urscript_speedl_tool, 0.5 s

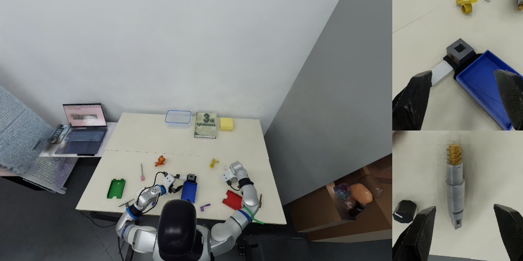R 226 959 393, 18 98 12, -38 -5 92, 54. L -119 917 344, 66 51 55, 64 1 -77, 59. Camera 1021, -2 79 62, 100 2 0

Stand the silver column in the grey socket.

speedl(in_tool([-0.014, -0.007, 0.008, 0.00, -0.05, -0.03]), a=5) # right
rq_move(87) # right
speedl(in_tool([0.007, 0.004, -0.004, -0.06, 0.01, 0.03]), a=5) # left
rq_move(67) # left
